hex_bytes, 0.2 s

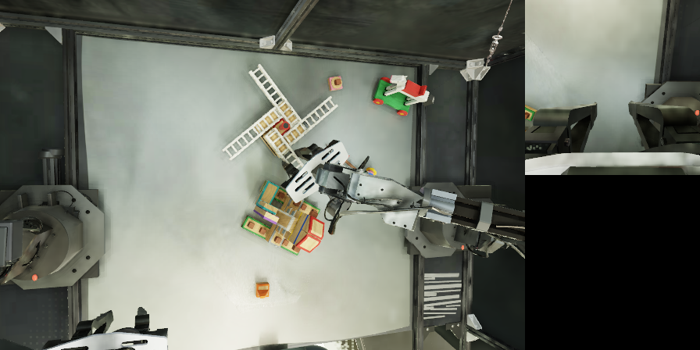R 231 656 12, -17 96 20, 77 1 63, 31. L -100 516 -244, 1 100 -6, -100 1 -1, 36. Camera 711, 24 97 -4, 97 -24 0

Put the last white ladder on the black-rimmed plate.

80C80C81080180C7F5FFF80080080080080080058C
